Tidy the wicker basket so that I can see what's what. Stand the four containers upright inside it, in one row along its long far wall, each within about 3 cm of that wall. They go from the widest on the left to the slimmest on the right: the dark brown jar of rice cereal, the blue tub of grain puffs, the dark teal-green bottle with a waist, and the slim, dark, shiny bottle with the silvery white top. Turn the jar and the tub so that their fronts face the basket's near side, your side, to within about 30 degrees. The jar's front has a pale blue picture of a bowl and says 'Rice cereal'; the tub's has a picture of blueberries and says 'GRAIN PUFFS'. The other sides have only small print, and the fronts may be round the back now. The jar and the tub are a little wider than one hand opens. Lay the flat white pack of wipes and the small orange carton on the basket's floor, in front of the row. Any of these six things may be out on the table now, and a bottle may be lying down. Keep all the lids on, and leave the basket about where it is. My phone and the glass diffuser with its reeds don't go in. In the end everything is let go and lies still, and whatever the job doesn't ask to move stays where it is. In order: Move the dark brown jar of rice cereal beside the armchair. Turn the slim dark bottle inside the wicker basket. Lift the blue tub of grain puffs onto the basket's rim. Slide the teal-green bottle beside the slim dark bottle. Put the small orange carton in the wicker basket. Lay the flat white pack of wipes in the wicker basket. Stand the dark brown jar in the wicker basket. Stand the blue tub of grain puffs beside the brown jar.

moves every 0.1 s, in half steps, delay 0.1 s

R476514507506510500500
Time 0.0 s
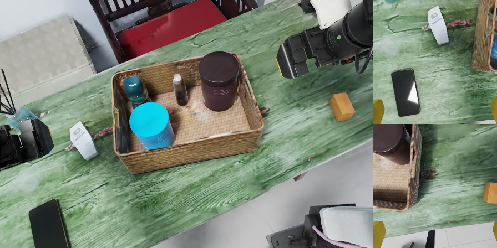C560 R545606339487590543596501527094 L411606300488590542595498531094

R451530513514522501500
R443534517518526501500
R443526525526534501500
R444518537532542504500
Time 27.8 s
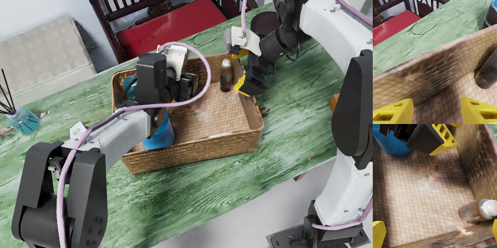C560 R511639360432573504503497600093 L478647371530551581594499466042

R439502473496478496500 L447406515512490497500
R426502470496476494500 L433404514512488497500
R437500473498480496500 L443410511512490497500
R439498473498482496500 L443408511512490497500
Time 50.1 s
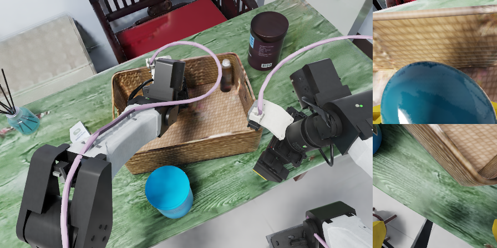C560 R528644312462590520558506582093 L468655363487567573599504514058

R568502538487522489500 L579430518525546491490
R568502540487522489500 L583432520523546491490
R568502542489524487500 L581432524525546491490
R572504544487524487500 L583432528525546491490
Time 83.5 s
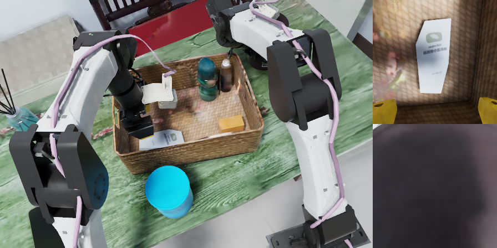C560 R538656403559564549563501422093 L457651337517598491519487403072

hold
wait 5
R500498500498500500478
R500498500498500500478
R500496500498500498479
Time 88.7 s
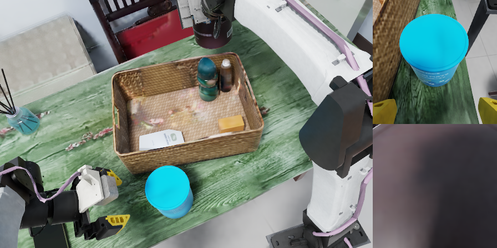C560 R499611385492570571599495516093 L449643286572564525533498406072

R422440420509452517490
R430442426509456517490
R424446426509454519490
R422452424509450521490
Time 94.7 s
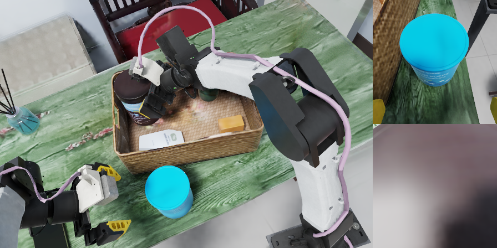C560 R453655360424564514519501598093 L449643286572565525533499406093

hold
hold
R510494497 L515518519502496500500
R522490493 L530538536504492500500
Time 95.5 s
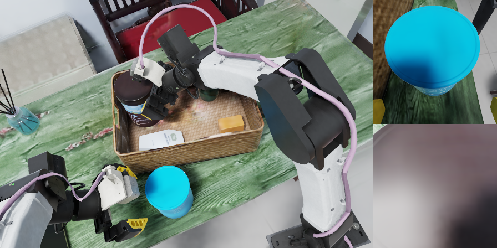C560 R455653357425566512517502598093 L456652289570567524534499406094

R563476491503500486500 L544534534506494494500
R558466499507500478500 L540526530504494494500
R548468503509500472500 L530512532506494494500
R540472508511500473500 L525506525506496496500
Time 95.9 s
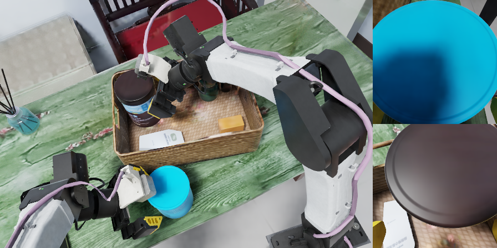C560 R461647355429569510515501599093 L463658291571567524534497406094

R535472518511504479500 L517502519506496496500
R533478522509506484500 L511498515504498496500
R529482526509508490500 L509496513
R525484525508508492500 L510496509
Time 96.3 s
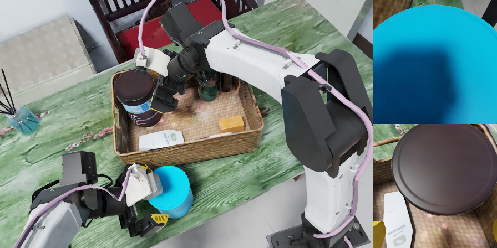C560 R463642356434574511513497599093 L465660292571566525535497406094

R523486527508508494500 L508496506
R522480531510508497500 L508498506
R522480533510508497500 L508496506504502498500
R524482533510508497500 L510498505
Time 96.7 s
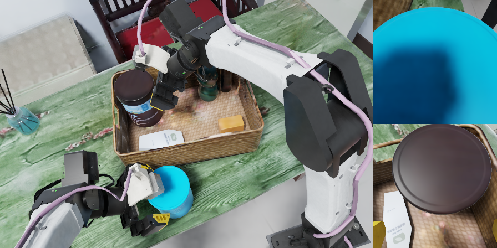C560 R463641356434574512513496599093 L466660292571566525535497406094

R522486529508508496500 L508498504
R521492527508508496500 L506498504
R519496523508508496500 L504496504
R519496523508508496500 L504496504
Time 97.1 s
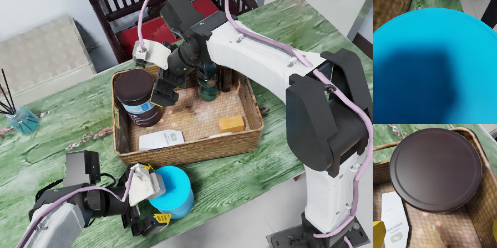C560 R464639358434574513514495599093 L466660292571566524534498406094

R519496523508508496500 L504496504
R519496523506508496500 L504496504
R515496521506506498500 L502498504
R509494515506504498500 L502498504
R504494506
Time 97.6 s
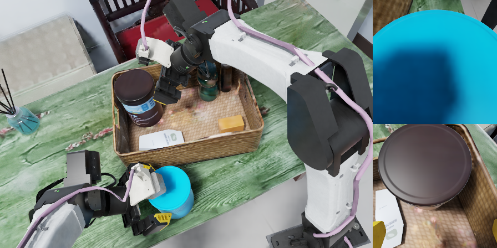C560 R466639360436575516517493598093 L467660292571565525534499406094

R498494502
R498496502
hold
hold
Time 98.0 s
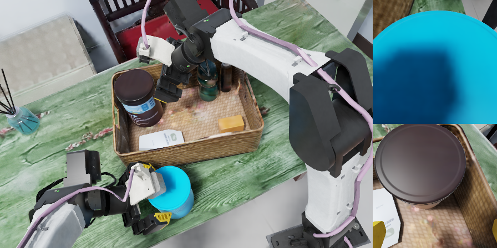C560 R467638361436575518517491598093 L467660293571565525534499406094

hold
hold
hold
hold
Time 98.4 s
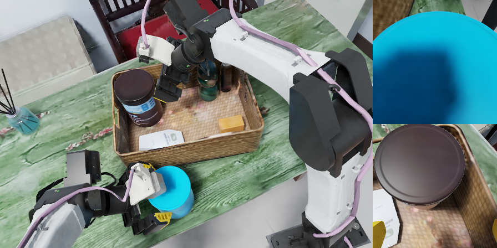C560 R466638361436575519517490598093 L467660293572565525534499406094

hold
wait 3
L500500500498500500478
L500500500498500500478
L500500500498500500481
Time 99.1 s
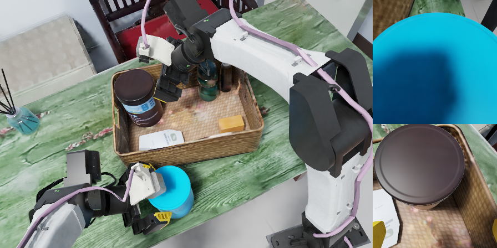C560 R466638361436575519517490598093 L467660293572565525534499406092

L500500500498500500482
L498500500498500500482
hold
hold
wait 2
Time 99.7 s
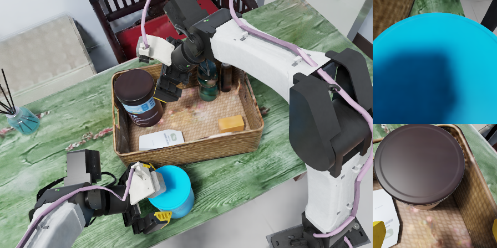C560 R466638361436575519517490598093 L467660293572564525534498406092

hold
R528496505498506500500 L500488494496498502490
R555490513498514500500 L501476486494498502490
R567486516498516500500 L501472486492498502490
R579472520498520500500 L500450492494496502490
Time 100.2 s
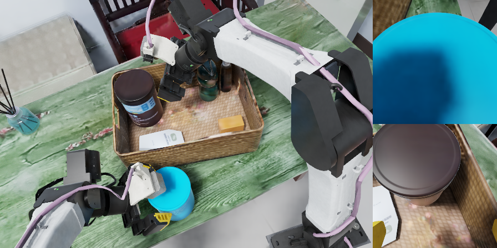C560 R470639362437575520520491598093 L467659291572565522534495406092

R581464518500520500500 L500432500496494500490
R581470512498518500500 L500424504498492500490
R584476508496518500500 L508416502496484500490
R582480508496518498500 L516414499494476502490
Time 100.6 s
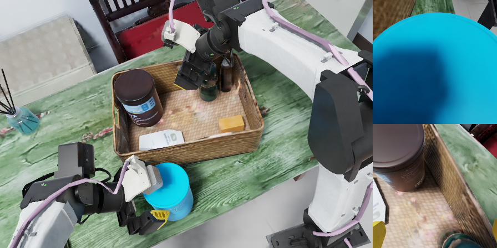C560 R482634367439574528531490595093 L467650291572566522536492407092

R582480506494518498500 L520408501492470502490
R580478506496518500500 L522404509496466502490
R580478506496518500500 L523406517498462500490
R576476506496516500500 L525408521502462500490
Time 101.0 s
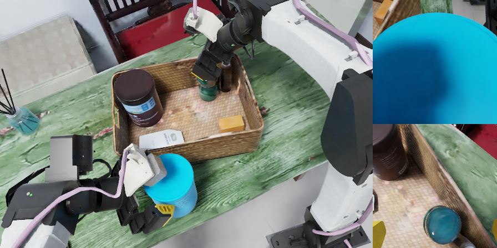C560 R495631371442574534541491591093 L472637290569567527545490411092

R556482501496512500500 L515428523504466500490
R558480503498512500500 L512424539508462500490
R564470509500514500500 L513422553510458501490
R573464514502518500500 L519412561516456501490
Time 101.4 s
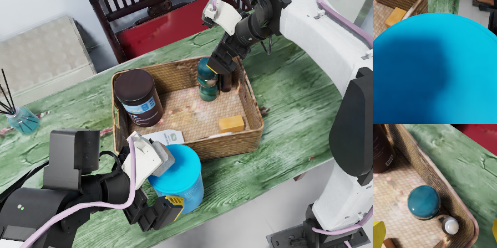C560 R505630374446575537548492587093 L476628291563570533557487419092

R552464509502512500500 L516410583520450499490
R524470497502506500500 L511416599522446497490
R507476490 L505424598524448497490
R503482490 L502428606528448498490
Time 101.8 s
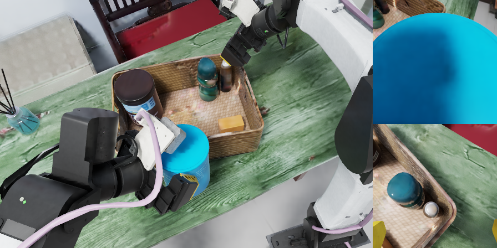C560 R513628377448575541554492583093 L480620298555572543570489429092

R503482490 L502426614534450496490
R500482492 L502424614536454496490
R500482492 L502428620538452496490
R500486496 L499430624538450494490
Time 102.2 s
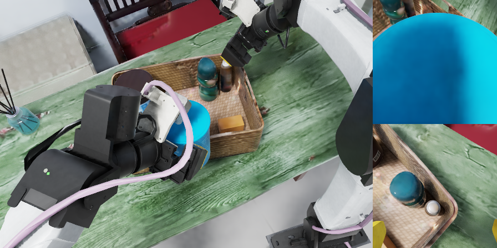C560 R513627376449575541554492583093 L482618308544573553581493441092

R500494498 L498432614538454494490
L496442614536450494490
L494448616534448494490
L495448602534454494490
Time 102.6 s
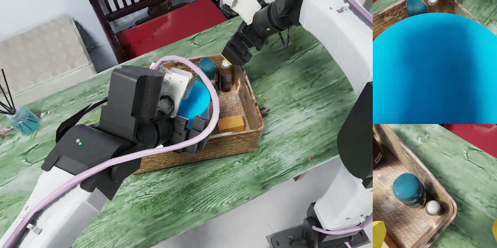C560 R514625376448575542554491583093 L483619321531572562590499456092

L493464598532450494490
L491476592528446496490
L492466580528454494490
L490478576526452495490
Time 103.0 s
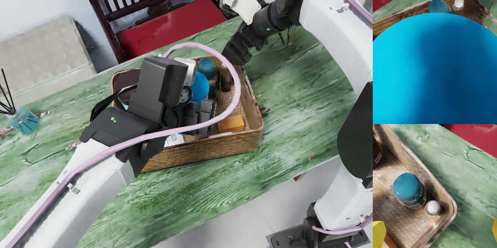C560 R514625375448575542554491583093 L483625332514572567597503476092

L486490569526450495490
L491482564526456495490
L488496565524454495490
L486500567526452495490
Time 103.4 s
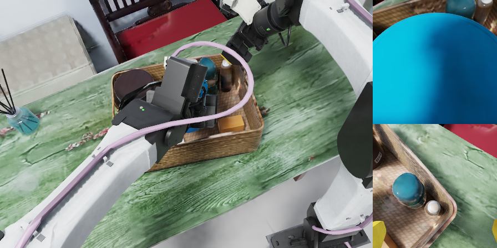C560 R514625375448575542554491583093 L483634338501574567600506492092

L488490565528456496490
L486496573530456494490
L482496583532454492490
L481490585534456492490
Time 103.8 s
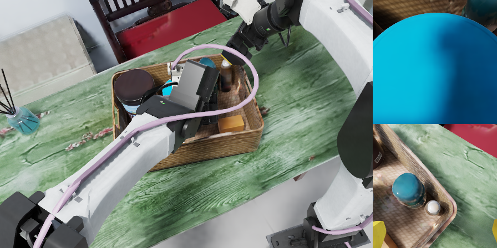C560 R514625375448575542554491583093 L482643343489575565599508508092

L481494591537458490490
L475492591537460490490
L471486589537462490490
L474486575534468492490
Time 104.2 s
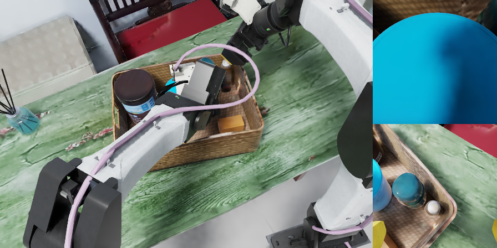C560 R514625375448575542554491583093 L481652351481574565597505522092

L479484557532476496490
L483482547530482498490
L484482541528484498490
L480490531524486501490
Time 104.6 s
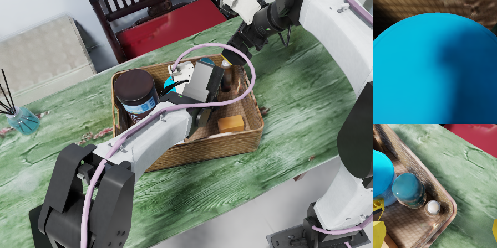C560 R514625375448575542554491583093 L481656356479572567596502528092

L477492525520486503490
L477496519518486503490
L475502517514486505490
L475508515512488505490
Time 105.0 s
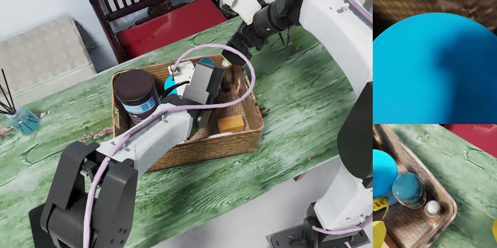C560 R514625375448575542554491583093 L481657357480569569596500528092

L475510511510488507490
L475510509510488507490
L475510509508488506490
L476508507508488506490
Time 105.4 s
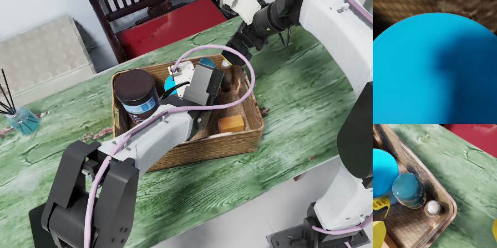C560 R514625375448575542554491583093 L481657358479568570596499529092

L476508507508488506490
L476508507508488506490
L476508507508490506490
L478508505506490506490
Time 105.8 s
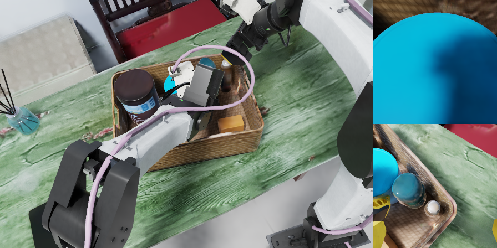C560 R514625375448575542554491583093 L481657359478567571595499530092

L480506501502492506490
L484504501500494504490
L488504497
L490504497
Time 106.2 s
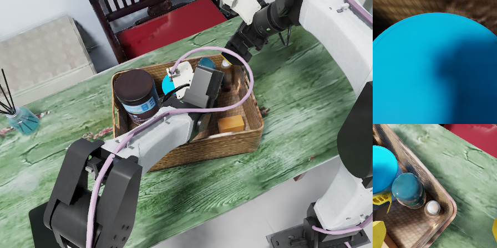C560 R514625376448575542554491583093 L479657359476565572594499533092

L492504496
L494504496
L496504496
L496504496
L496504496
L496504496
L498504496
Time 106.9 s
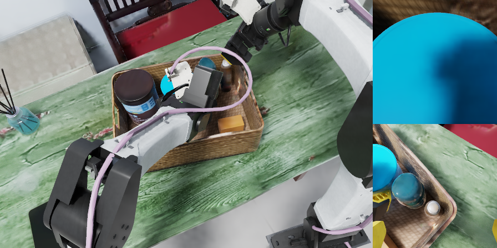C560 R514625376448575542554491583093 L479657359475564572594499534092

L498504496
L498504496
L498504496
L498504496
L498504496
L498504496498502502514
L498504498
L498504498
L506490506
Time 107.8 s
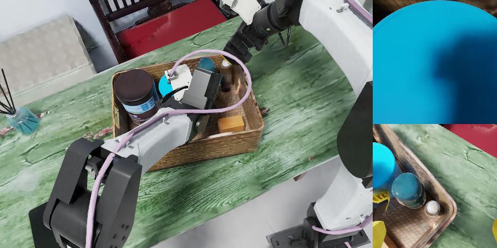C560 R514625376448575542555491583093 L477660358472566569594504534094

L517476517510500493500
L519472517513500491500
L522468497510500493500
L525464477506500492500
L528452457500506496500
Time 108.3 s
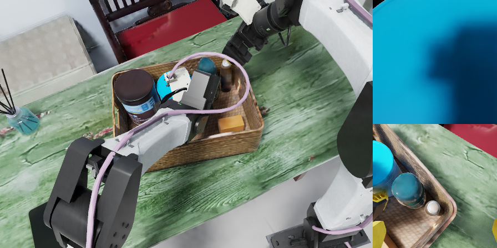C560 R514625376448575542554491583093 L476661357471567568594506534094

L531438438496514498500
L523416443492526498500
L512406457488538497500
L502402464490550493500
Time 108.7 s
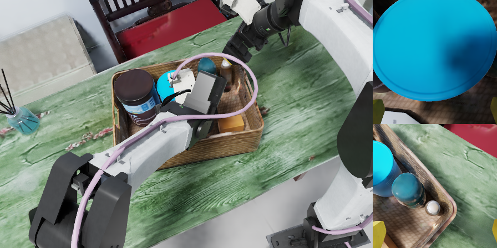C560 R514625376448575542554491583093 L479653350475569568596507527094

L496400464494556492500
L487400451499558490500
L487402435503560490500
L482400433505556490500
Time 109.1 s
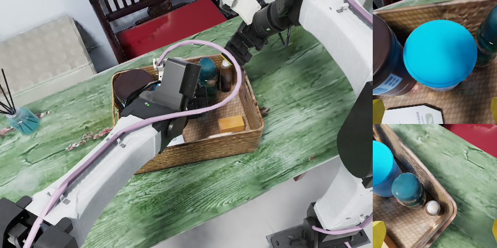C560 R514625376448575542554491583093 L475638345492570571600505507094

L475396439507550490500
L490426459504536492500
L509462474502526494500
L525486485500520494500
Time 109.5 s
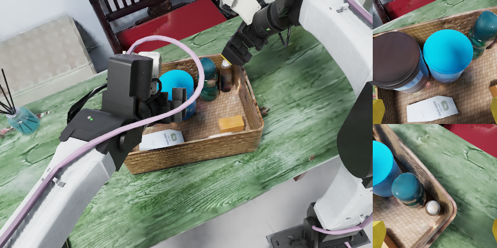C560 R514625376448575542554491583093 L467625338505568573600503491094

L525488491500516494500
L522486495502512492500
L520486495502510492500
L516484497504508494500
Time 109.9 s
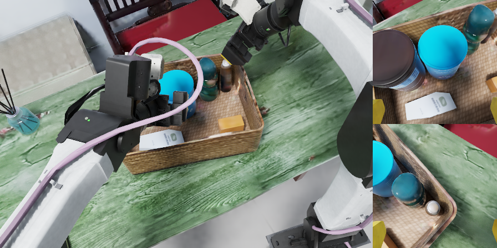C560 R514625376448575542554491583093 L468625337508569571599503486094

L510484499504504494500
L506484500504502496500
L502484502
L502488502
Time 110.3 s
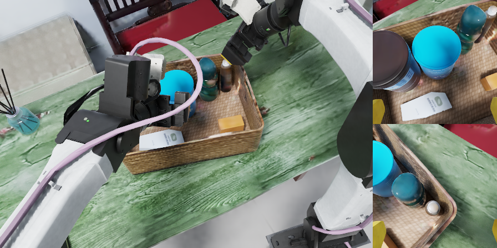C560 R514625376448575542554491583093 L470625336512569571599500483094

L500490504
L500490504
L500492504
L500494502
